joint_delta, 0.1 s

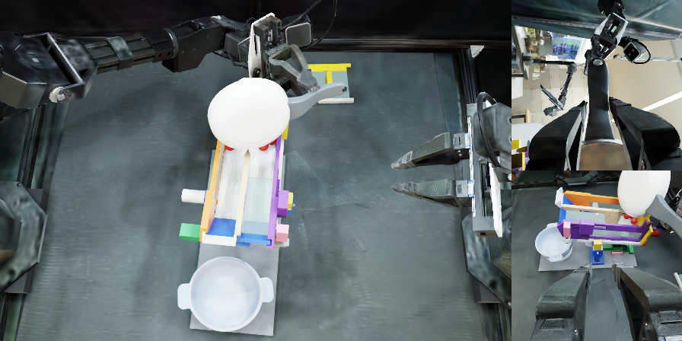R joints -10 -55 49 7 35 -8, 29 -192 306, 8 87 -48, 100 -8 1, 20. L joints 38 46 -18 -109 89 17, 172 -87 254, -65 -69 30, 35 8 93, 22. Camera -173 -23 868, 35 2 -94, 2 -100 -1

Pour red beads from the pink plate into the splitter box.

R500500500500500500501 L499491480530486501478
